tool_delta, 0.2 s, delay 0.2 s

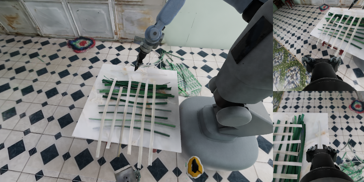R -8 678 711, -34 94 4, 13 0 99, 30. L -80 571 33, -36 87 33, 88 20 43, 103. Camera 722, 0 80 60, 100 0 0

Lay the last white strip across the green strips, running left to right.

R495501513500500500501 L500500500500500500501
